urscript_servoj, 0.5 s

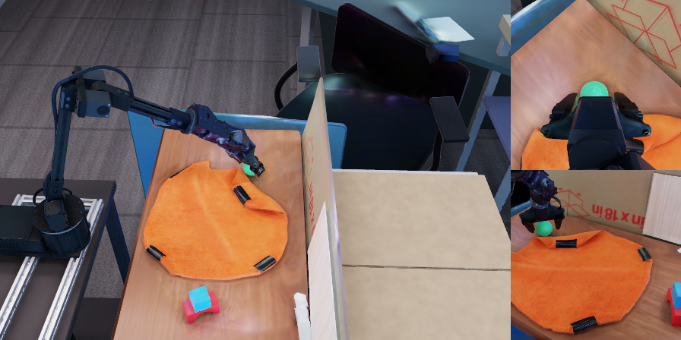R joints 21 19 16 27 30 -46, 362 181 32, 35 37 -86, 73 -68 0, 51. Camera 415 -656 838, -3 71 -70, 100 5 0
servoj([0.3713, 0.3239, 0.2794, 0.4739, 0.5186, -0.8070])
rq_move(3)

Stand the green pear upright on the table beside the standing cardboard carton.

servoj([0.3789, 0.3594, 0.2684, 0.4971, 0.4926, -0.8402])
rq_move(0)
